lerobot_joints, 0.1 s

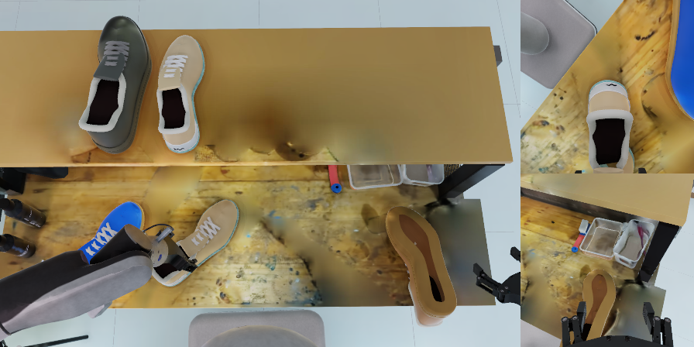R joints -68 43 108 -123 53 59 67, 249 -433 274, 75 30 -58, 37 -93 0, 69. L joints -137 60 127 -130 44 -60 -29, 304 159 121, 17 -19 -97, 75 67 0, 69. Camera 151 -7 1118, 31 -1 -95, -1 -100 0
{"right_j1.pos": -67.7, "right_j2.pos": 42.6, "right_j3.pos": 108.1, "right_j4.pos": -123.4, "right_j5.pos": 53.2, "right_j6.pos": 58.9, "right_j7.pos": 67.2, "right_grip.pos": 100, "left_j1.pos": -136.9, "left_j2.pos": 59.9, "left_j3.pos": 127.1, "left_j4.pos": -130.3, "left_j5.pos": 43.5, "left_j6.pos": -60.3, "left_j7.pos": -29.3, "left_grip.pos": 99}

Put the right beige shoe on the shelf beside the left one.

{"right_j1.pos": -67.7, "right_j2.pos": 42.6, "right_j3.pos": 108.1, "right_j4.pos": -123.4, "right_j5.pos": 53.2, "right_j6.pos": 58.9, "right_j7.pos": 67.2, "right_grip.pos": 100, "left_j1.pos": -136.1, "left_j2.pos": 60.3, "left_j3.pos": 127.4, "left_j4.pos": -130.6, "left_j5.pos": 44.9, "left_j6.pos": -59.6, "left_j7.pos": -29.0, "left_grip.pos": 100}
